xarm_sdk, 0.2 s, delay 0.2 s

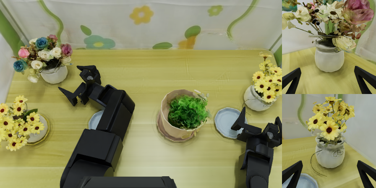R 374 -390 65, 94 -34 -3, -34 -94 1, 100. L 520 231 52, 50 86 0, 86 -50 -1, 99. Camera 83 -13 757, 47 0 -88, 0 -100 0
right.set_servo_cartesian([374.3, -390.2, 64.7, 161.7, -88.2, -1.5])
right.set_gripper_position(846)
left.set_servo_cartesian([519.7, 231.5, 51.8, -120.0, -89.5, -0.3])
left.set_gripper_position(838)

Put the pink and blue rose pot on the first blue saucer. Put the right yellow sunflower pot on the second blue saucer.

right.set_servo_cartesian([373.0, -392.0, 66.5, 178.4, -88.5, -18.7])
left.set_servo_cartesian([524.2, 232.5, 58.2, -265.3, -89.5, 145.0])
left.set_gripper_position(847)
